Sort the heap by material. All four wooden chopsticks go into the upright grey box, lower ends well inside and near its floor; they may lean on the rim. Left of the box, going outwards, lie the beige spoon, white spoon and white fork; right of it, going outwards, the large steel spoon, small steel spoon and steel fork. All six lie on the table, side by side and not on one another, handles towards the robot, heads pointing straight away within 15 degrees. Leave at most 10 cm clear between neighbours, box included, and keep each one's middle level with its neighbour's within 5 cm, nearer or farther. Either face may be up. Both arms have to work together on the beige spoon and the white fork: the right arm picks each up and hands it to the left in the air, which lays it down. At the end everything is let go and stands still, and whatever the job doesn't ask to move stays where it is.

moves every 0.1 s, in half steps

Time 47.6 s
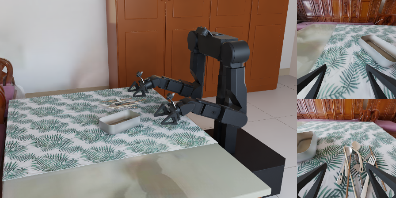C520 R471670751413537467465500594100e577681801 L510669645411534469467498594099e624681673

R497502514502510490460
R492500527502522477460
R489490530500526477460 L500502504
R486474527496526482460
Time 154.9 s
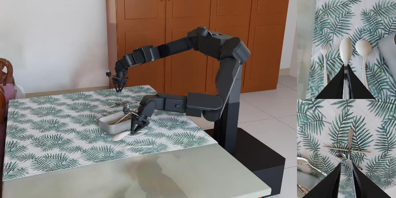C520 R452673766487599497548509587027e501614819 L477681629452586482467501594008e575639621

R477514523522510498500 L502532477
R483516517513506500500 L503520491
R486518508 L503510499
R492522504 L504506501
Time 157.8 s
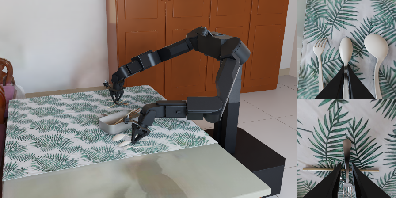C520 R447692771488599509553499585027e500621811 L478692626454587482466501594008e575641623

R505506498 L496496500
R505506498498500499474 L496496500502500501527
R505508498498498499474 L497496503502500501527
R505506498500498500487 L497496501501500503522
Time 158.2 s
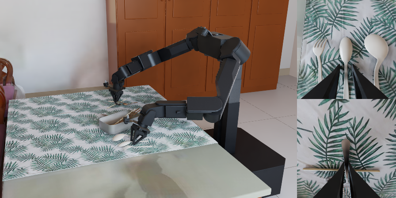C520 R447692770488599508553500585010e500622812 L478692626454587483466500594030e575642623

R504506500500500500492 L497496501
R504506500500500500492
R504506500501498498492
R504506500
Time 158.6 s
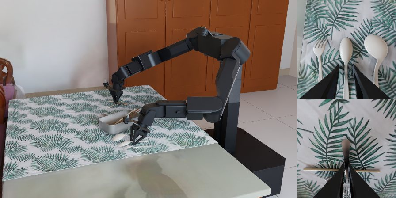C520 R446692770488599508553500585010e500622812 L478692626453587483466500594033e576641623

R504486501 L503468499
R504470501 L504438495
R504444500 L508400496499502504540
R499422502 L514378490496500505540
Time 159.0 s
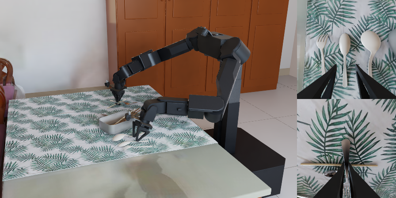C520 R450691769491599509552497585010e500621812 L481688628458589486466499594047e577640621

R492402504497500508492 L514354497494500511540
R499400504498500506492 L517350506496502511533
R503436499 L509398505497504509522
R494466498 L496442494495502509509
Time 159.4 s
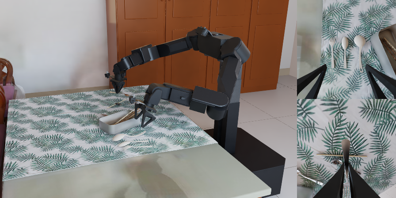C520 R450676770488599509552499585010e498612815 L486667630456589486466498594098e580633615

R496486500 L493478491496500505500
R497488503 L495482490494500504500
R497490503 L495484490
R497488503 L495486490
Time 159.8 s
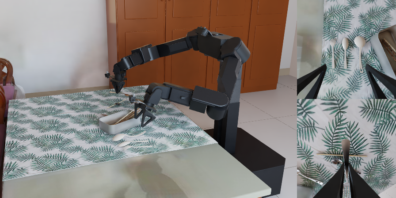C520 R450676770488599509552498586010e498611815 L486666630455588485466498594098e580633615

R496488505 L495484492
R495490502 L496486492
R498494499 L498492495
hold
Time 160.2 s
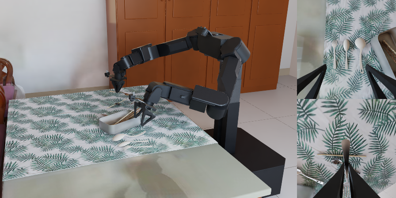C520 R449675770488599509552499585010e498610816 L485664628454587484466499594098e580632615

hold
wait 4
R499504480498486495492
R500510460498474489492
R499512457502472488492
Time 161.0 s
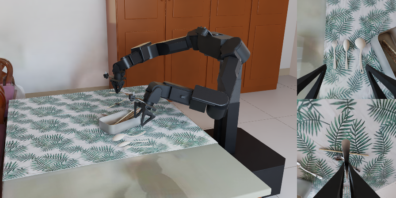C520 R450675766492600505541499591010e497607813 L485664628454587484466499594098e580632615

R496518454503472486492
R499520451501470485492
R495518456500472487492
R495512479501444492492
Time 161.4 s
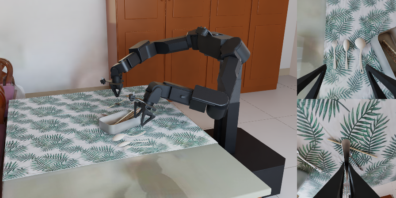C520 R451678755502600501514498599010e494603806 L485664628454587484466499594098e580632615

R492508497503414497492
R492502516506406502492
R495502524504408500492
R497504520503406499492
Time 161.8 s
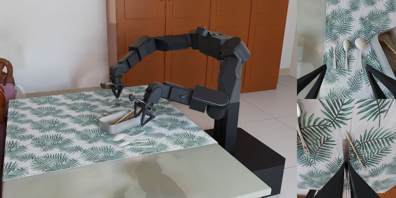C520 R451678753502600502453500588010e494597808 L485664628454587484466499594098e580632615

R494504515503406499492
R487502519504410501492e496474488
R479502522502412501492e493476478
R477502521504410501492
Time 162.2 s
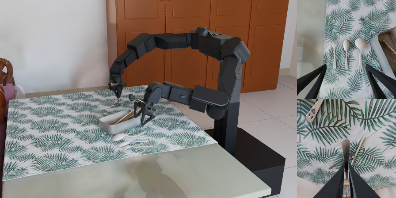C520 R452678755504600502403503524010e493593806 L485664628454587484466499594098e580632615

R479504511504410501492
R484504503502408501492
R483500500500408500492
R483496500500410500492
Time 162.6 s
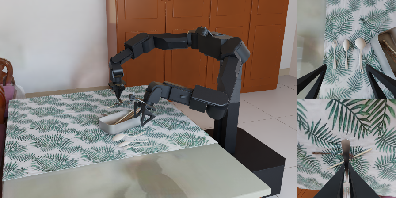C520 R451680758502600505412504453010e491591798 L485664628454587484466499594098e580632615

R486492491496410499492
R500494477494408493492
R513498475498396495492e497442461
R517498489507392498492
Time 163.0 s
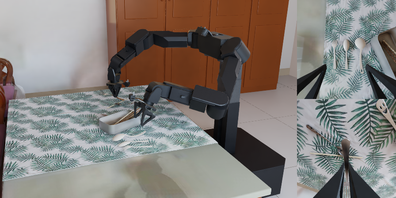C520 R448678755501600500461501408010e491585793 L485664628454587484466499594098e580632615

R518506502508394496492
R517516487506426489492
R512518466503456486492e496522471
R497520444500464487492e494542457
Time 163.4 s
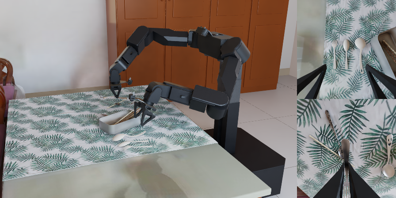C520 R450678754506600505508505400010e491580789 L485664628454587484466499594098e580632615

R496524435495470485492
R492536452500472489492
R489536466502478494492
R490532488503490497492e499550485
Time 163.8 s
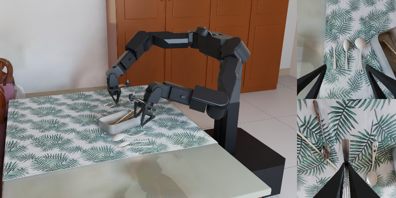C520 R451682741515599502529498404010e490587780 L485664628454587484466499594098e580632615

R492534504e498552506
R498534495
R493530506
R492524505
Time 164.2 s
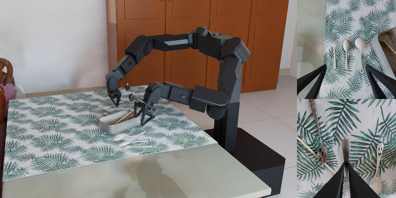C520 R451687741517598504530499405010e490594780 L485664628454587484466499594098e580632615

R496522500e500530504
R495524502e502532507
R503526497
R497524503
